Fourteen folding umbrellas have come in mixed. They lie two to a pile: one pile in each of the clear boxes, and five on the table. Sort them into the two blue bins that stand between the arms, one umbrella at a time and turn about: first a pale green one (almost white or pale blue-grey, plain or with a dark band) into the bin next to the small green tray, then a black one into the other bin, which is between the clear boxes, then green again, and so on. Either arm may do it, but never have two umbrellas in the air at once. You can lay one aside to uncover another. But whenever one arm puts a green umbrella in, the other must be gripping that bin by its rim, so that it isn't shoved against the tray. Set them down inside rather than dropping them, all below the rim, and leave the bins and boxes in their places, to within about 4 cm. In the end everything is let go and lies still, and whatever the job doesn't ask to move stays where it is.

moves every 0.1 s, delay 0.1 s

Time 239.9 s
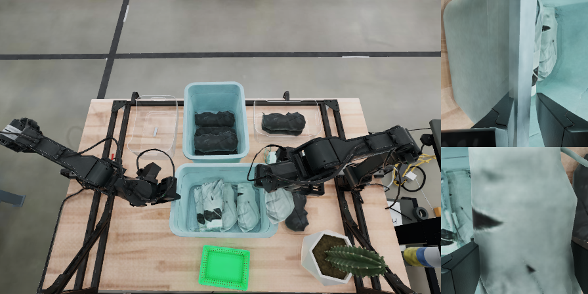C566 R535680298483599503598517489060 L462691294570572498572430500016

R464511500502497497490
R477507500
R482512500501499498490
R479521500502498496490
R473526500503498495490
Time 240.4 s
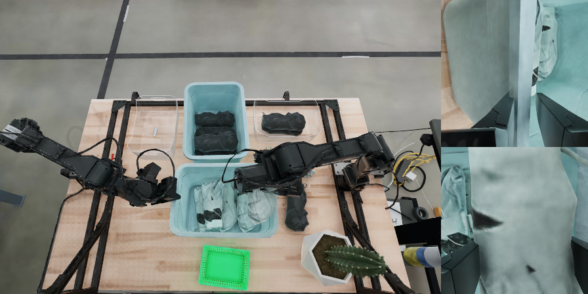C566 R522687298488599505599512494060 L462691294570572498572430500016

R483516500502498497490
R487518500502499497490
R486526500502499495490
R483530499502498494490
R486529500502498495490
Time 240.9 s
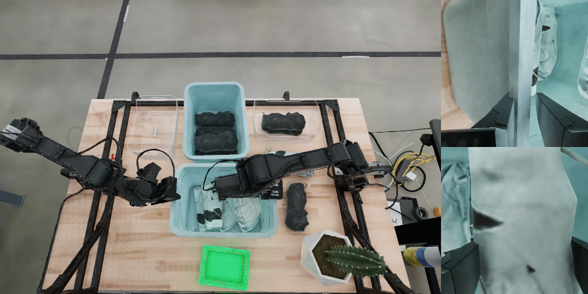C566 R513700298496600508600504497060 L462691294570572498572430500016

R489526500502499496490
R492523500501499496490
R495515500
R496512500
R497511500
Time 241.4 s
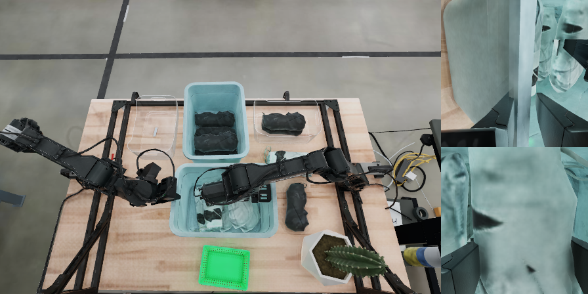C566 R510709298501599510600499499060 L462691293570572498572430500016

R498512500501500499490
R498509500
R498507501
R499504500
R500504499
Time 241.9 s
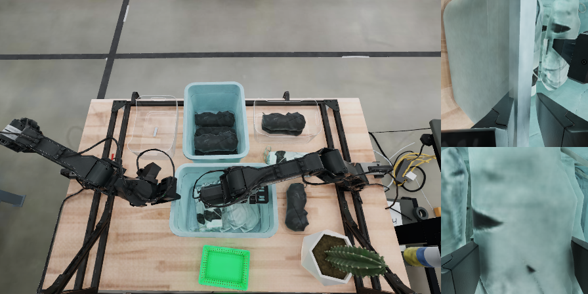C566 R509714298502599511600498499060 L462691293570572498572430500016

R501504500
R501506500
R501505500
R500504501
hold
